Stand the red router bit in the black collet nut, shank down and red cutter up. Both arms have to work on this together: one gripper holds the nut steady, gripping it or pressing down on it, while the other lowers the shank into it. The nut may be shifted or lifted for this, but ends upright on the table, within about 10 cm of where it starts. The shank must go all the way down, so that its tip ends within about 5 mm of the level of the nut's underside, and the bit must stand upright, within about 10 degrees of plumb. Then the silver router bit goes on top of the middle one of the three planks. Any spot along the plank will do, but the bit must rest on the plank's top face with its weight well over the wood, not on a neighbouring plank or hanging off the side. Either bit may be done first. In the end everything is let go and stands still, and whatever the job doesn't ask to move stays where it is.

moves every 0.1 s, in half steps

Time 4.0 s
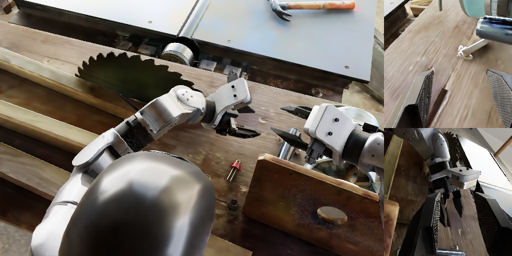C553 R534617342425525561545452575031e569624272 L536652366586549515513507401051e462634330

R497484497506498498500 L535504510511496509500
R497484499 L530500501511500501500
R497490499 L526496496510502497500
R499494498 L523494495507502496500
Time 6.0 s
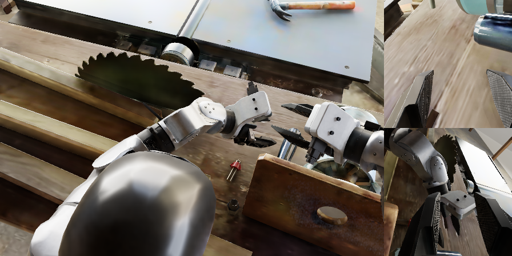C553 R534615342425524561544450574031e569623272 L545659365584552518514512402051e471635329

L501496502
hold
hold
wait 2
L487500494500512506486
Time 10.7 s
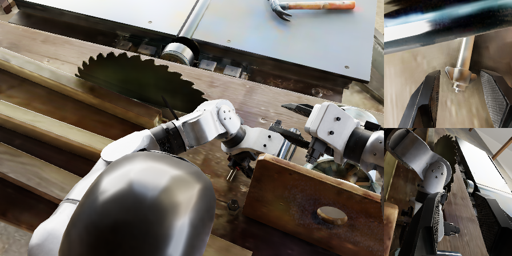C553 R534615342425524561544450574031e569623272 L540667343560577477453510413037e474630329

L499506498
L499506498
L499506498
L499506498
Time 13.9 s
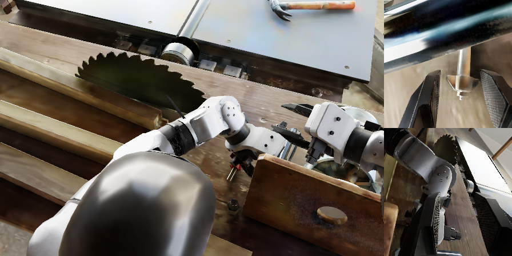C553 R534615342425524561544450574031e569623272 L542667342558576469442511419037e480629327

L499500503500498500463
L499500503500498500463
L501498504500498500478
L502498499500500500484
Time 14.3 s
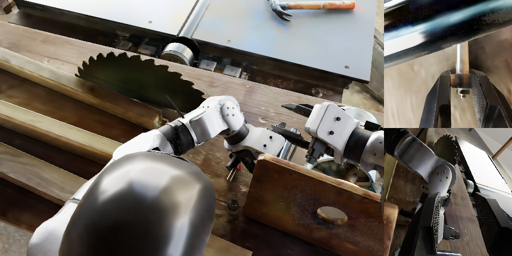C553 R534615342425524561544450574031e569623272 L541667342556576469441510420017e479629327

L502486499500500500484
L498472501499500498484
L493452504
L493430504
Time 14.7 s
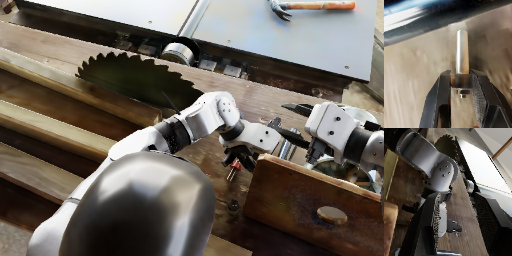C553 R534615342425524561544450574031e569623272 L538666344554579471444508417017e477628328

L478432505499506492490
L458444512498504488490
L449458510498504488490
L447458506498504486490
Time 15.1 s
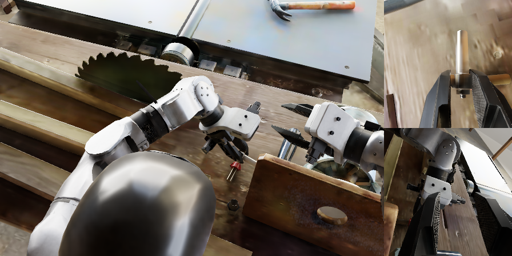C553 R534615342425524561544450574031e569623272 L529661349556578472447508416017e469627331

L449454499497504484490
L447450504498502482490
R488506514498498488500 L450446495500502481490e427486500
R477514526497494478500 L448444494502500480490e423482495
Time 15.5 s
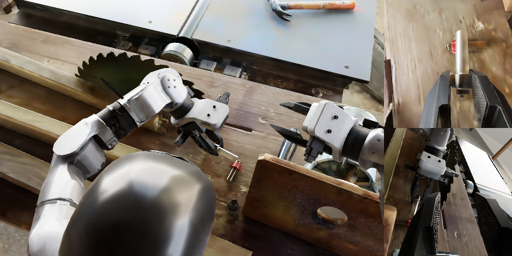C553 R534615342425525561543449574031e569623273 L516658351559575472449508414017e456627332

R473522534493494473500 L445448492500498481490
R477534533491494471500 L449452485501498483490
R479536532490494470500 L445444486503496482490
R478534530491494471500 L446442488505494484490
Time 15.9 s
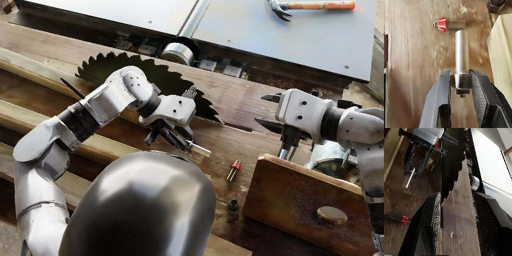C553 R527618348427541555528444578031e566620282 L501653351564573476456509411017e440625329

R479536528491496471500 L446448484505494488490
R483536524490496470500 L445456478506494492490
R481530521493494471500 L445460478506492494490
R483530518492494469500 L444470476506492498490
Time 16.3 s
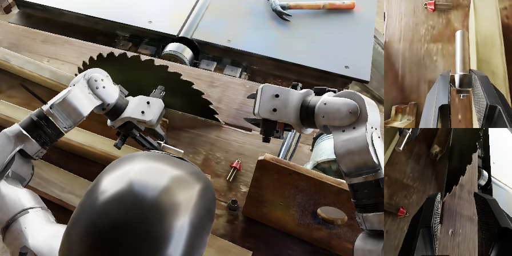C553 R523623352433555551515443581031e563618288 L488650348564574481463509408017e429622322

R485534518492494469500 L445478473505492503490
R487532517493494471500 L448484475504490505490
R486536515493492466500 L476482483506496500490
R483540514493488460500 L500478494506502494490
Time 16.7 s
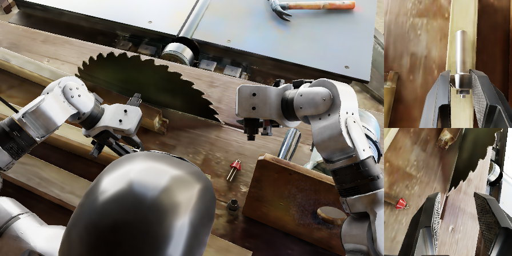C553 R520628355442568545500445584031e559616294 L478651344560579485469506405017e422617315

R485544511492486456500 L513478500506504492490
R488544508492484456500 L511478503506504492490
R493546504492484456500 L511478501506504492490
R498546501492482456500 L511478501506504492490e499488498
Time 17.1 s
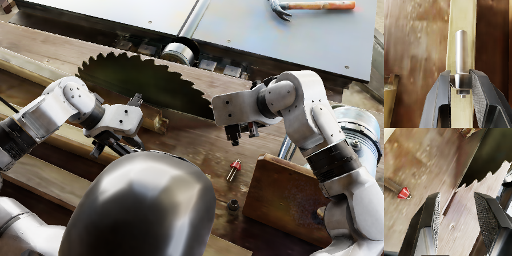C553 R517636356457583536478452585031e554614299 L479650344561578486468508406017e422617315

R503546497493482458500 L509482501504502492490
R502544493491480459500 L503490501
R507540489491478459500e479480513
R509538489489478459500e477478514
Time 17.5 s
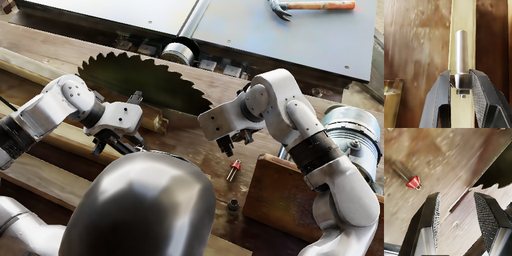C553 R517643354471592528460462583031e551613301 L480649344563577486467509406017e422616315

R514540485487478460500
R510542480485476465500
R508524487490484476500
R513518489493486477500
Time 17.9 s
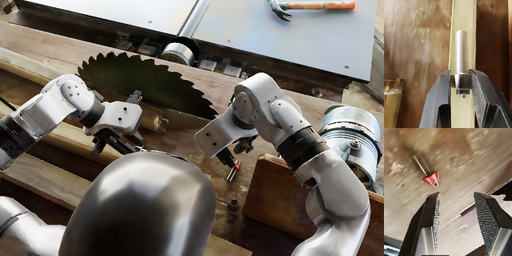C553 R519650351487597518443478579031e548611303 L480648344563576486467510406017e422616315

R513516489493486477500e485478505
R511516490490486476500e483476506
R508512491491492486500
R508514491493494490500
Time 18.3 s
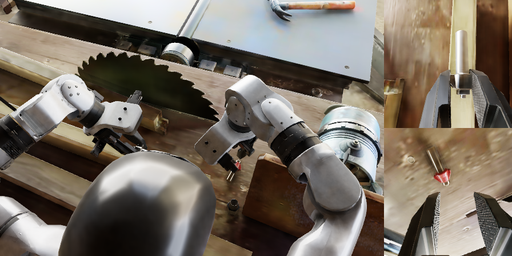C553 R521653349498599513435489575031e545609304 L480648344563576486467510406017e422616315

R506508492494492489500
R506508492494492487500
R508506493494492487500e484480503
R509504495494492487500e484476503
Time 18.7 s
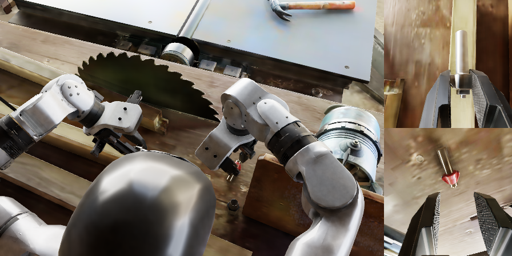C553 R522654348504599509430496572031e544608305 L480648344563576486467510406017e422616315

R508506493493494490500
R506510494494498494500
hold
hold
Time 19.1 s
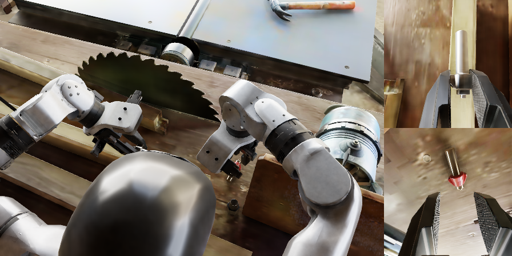C553 R523656347507600506429501570031e543607305 L480648344563576486467510406017e422616315

R498496501
R498496501
hold
hold
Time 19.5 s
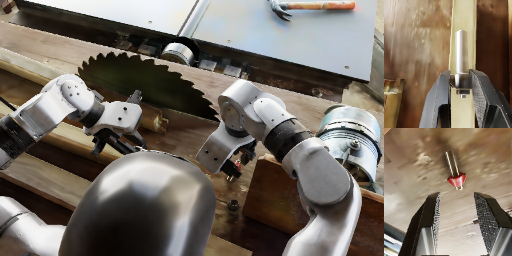C553 R523656347507600506429501570031e542606305 L480648344563576486467510406017e422616315

hold
hold
R499518504494492494500 L500508500
R500534506489486487500 L499516498
R504540507486484483500 L499520498
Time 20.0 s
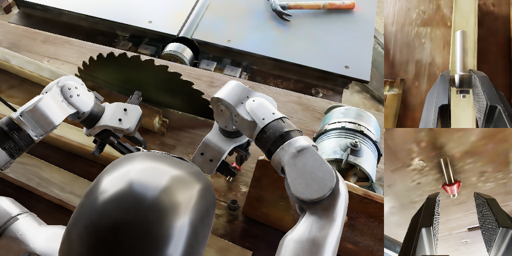C553 R521659347510599503425506565031e539608307 L480649344563576487468510406017e422616315

R516526505491492486500 L499516496
R518522503495496491500 L499512498
R515522501498498494500 L499512496
R511524501498498494500e490498503 L499510498
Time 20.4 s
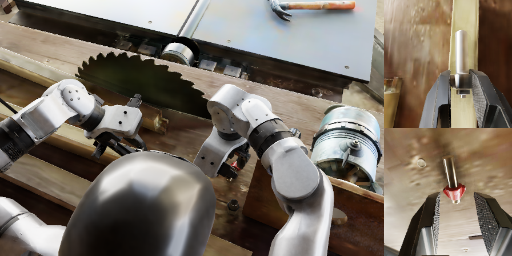C553 R522662348514599500423511563031e536611308 L480651344564576487468510406017e422616314

R507516502e488494502 L499508498
R506514498 L499508498
R506516498 L499510496
R506516498 L499510496
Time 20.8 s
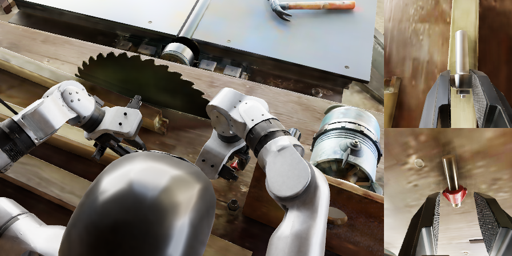C553 R523665348516599500423512562031e535611309 L480652344563576487468510406017e421617314

R506518498 L499508498
R506516498 L500508500
R506510498 L500506500
R506506500 L501506497
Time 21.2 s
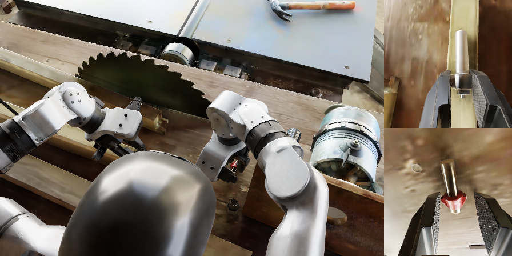C553 R522666348515599500423512562031e535611309 L479652344563576487468510406017e421617314

R506506498 L501504497
R506506498 L501504497
R506506498
R506506498
R506506498
R506506498
R506506498
R506506498
R506504498
R506504498
R506506498
R506502498499500498469 L499502498500500500521
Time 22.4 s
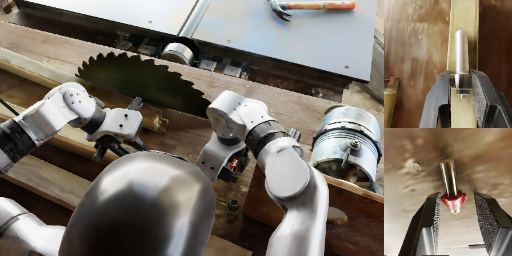C553 R522666348515599500422512562025e535611309 L480652344563576487468511406018e421617314

R506500498499500498469 L500502500500500500521
R505498496497500499482 L497496499498502501516
R503498497497500499482 L492494496
R501486497499500498482 L485468500
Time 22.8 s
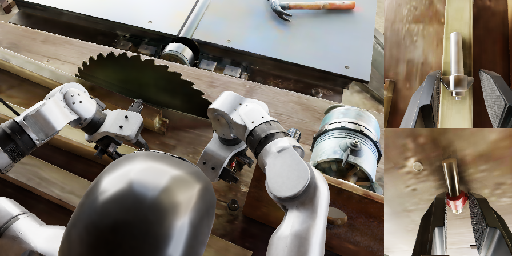C553 R523666348516599500423512562019e535611309 L480653343563576484466508406036e422617314

R500472500 L480442511
R496450501 L485448513506496498500
R492432502 L495470510503496497500
R480430504509488510490 L500486506
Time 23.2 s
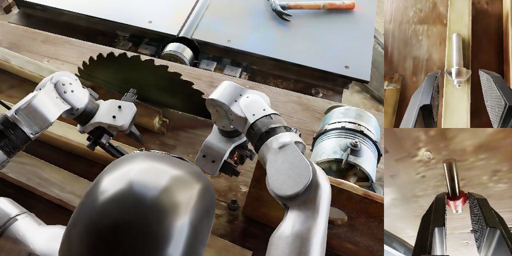C553 R523659348518598501422514561019e535607308 L477647344562577485467508406036e421615314

R470438505515474514490e507446483 L500486506
R461446502520464517490e512444479 L500486506
R460454498519462515490 L500486506506498498500
R467456494520464517490 L500490506
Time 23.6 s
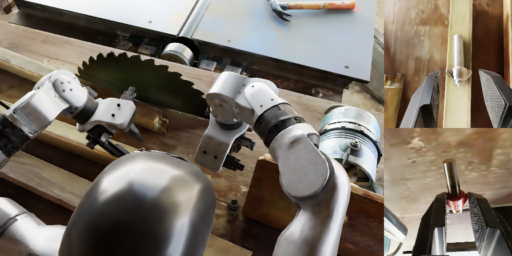C553 R518649348508599514411500546019e537599304 L477646344563577486467509406036e421615314

R465454495522462516490 L499496504
R467450494524460515490
R468450491526460515490
R474448490528462514490
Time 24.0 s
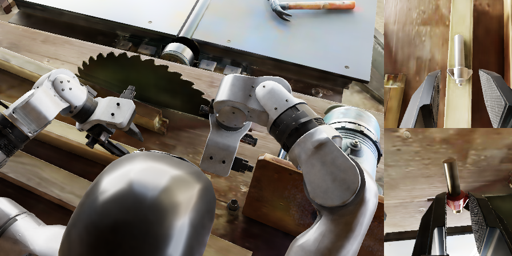C553 R514641347494596528404486525019e543594299 L477646344563577486467510406036e421615314

R473448488528462516490
R476448485528464516490
R477446482530464515490
R476446478532462515490
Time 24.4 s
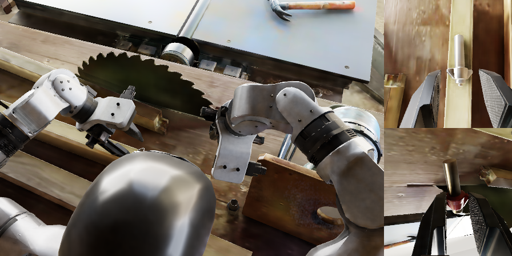C553 R512633344478589540403475503019e549591293 L477646344563577486467510406036e421615314

R477446476532462515490e540508466
R479446473531464513490e538512467 L526488490498494488500
R476444472531466513490 L555474480498488475500
R481456479524474509490 L553476475495490477500
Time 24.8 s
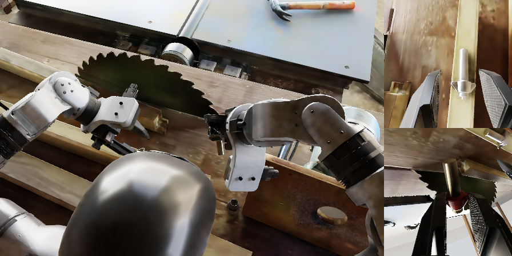C553 R510625340463579549407469480019e556592287 L482643343569572490472513405036e421614313

R484460478524476509490 L558486473493488477500
R488458475526474508490 L565494475492482475500
R489462478523478507490 L557498475491484480500
R486462475523476507490 L561504474489484480500
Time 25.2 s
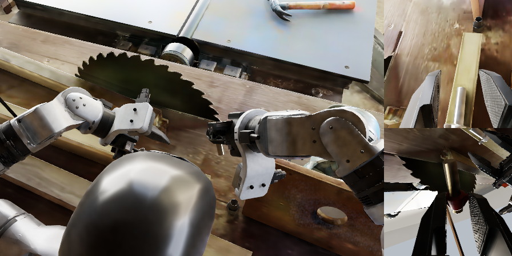C553 R509620336453570553412468464019e559593282 L492641340579561496483514402036e421615313

R488456470526476508490 L569508474489480480500
R491462473523480507490 L557512475491482484500
R488458468525478505490 L558514471491480486500
R488452464529474505490 L564516471491474484500
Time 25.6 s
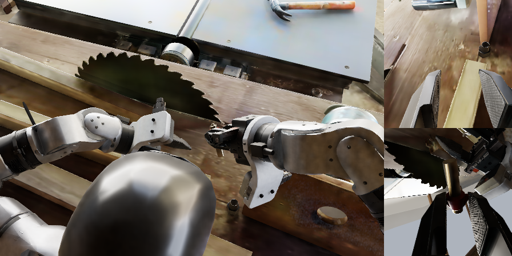C553 R508615332444562555418469452019e562594277 L502642338584554503496513401036e422617315

R493460471525480505490 L549514470490482489500
R491460467527478504490 L543518469489482493500
R492452461531476505490 L547522470492478494500
R497442451537474505490 L554526458490476495500
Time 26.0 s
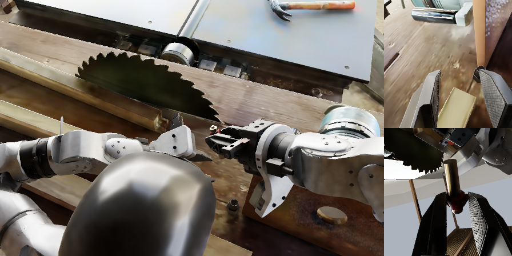C553 R508606325434549557427477435019e564596270 L513644332588546514512508401036e427623321

R493446452535474504490e511518469 L543526463491474499500
R493462465525480500490e507514483 L525524473492482502500
R494478483515490500490 L517528474492484507500
R498486492508496499490 L512532477490482509500
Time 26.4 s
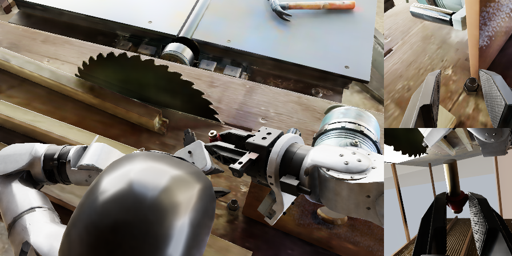C553 R507601319428542555435485426019e565598267 L519647328585547524525504403036e434628325

R499494498 L512532471490484509500e540532514
R500494500 L506526479492488507500e528526508
R501496502 L501524483492492509500
R501494502 L496524487493494511500
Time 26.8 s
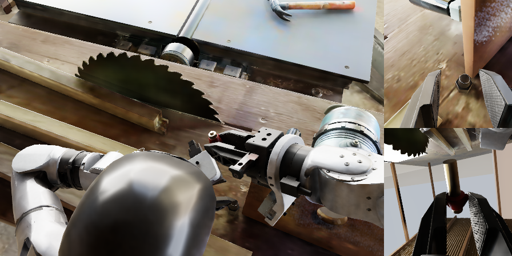C553 R507601319428541555435486425019e565598266 L520651326581551529533501406036e439632327

R501496502 L499524484493496511500
L500520485494494508500
L500518485494494506500
L500516485494496506500
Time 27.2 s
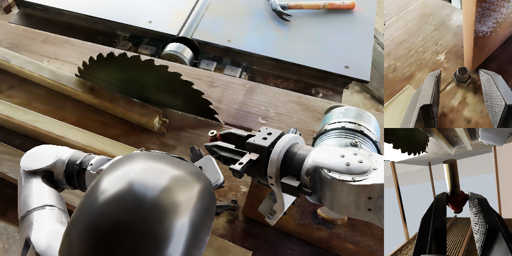C553 R507600319428541555435486425019e565598266 L519653325577556532538500408036e442633328

L499516484494496506500
L500512485496500506500
L500508487
L501504489
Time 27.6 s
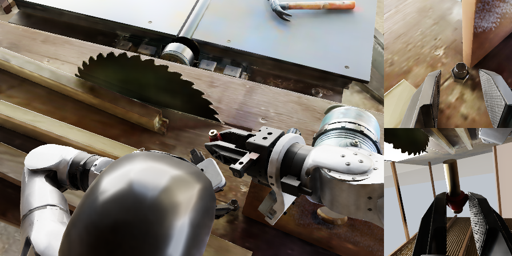C553 R507600319428541556435486426019e566598266 L519655325575558532540499409036e443633328

L501504489
L501502491
L501504489
L501502491
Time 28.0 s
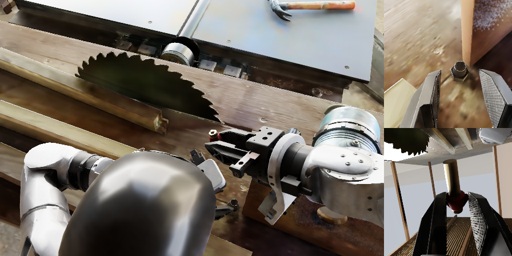C553 R507600319428541556435486426019e566598266 L519655324575558532540499408036e443633328

L500502494
L501500497
hold
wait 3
L511510501500500500496
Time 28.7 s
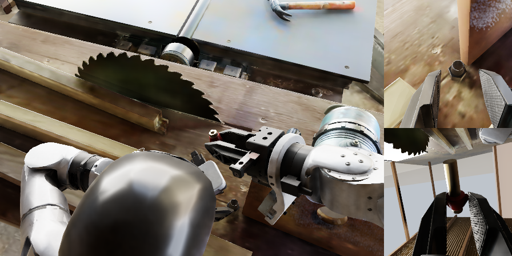C553 R507600319428541556435486426019e566598266 L519655324575559531539499408036e443633328

L520520502
L516518505
L507518510
L506518506
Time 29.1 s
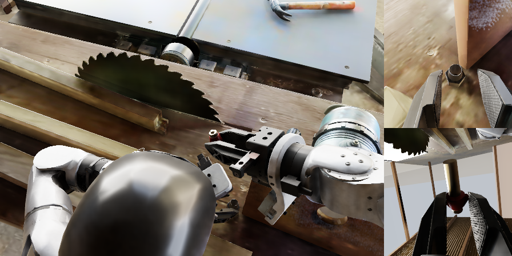C553 R507600319428541556435486426019e566598266 L522658324575559531539499408033e446635328

L508520504
L508520504
L504514505
L503512503
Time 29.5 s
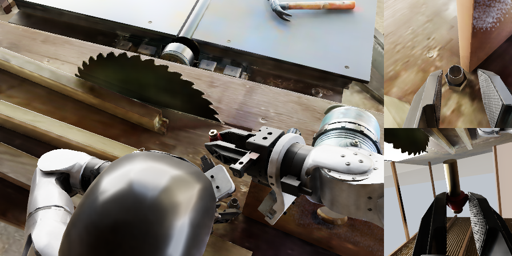C553 R507600319428541556435486426019e566598266 L523660325575558532540499408033e446637328

L502516499
L501518497
L501522496
L500524494
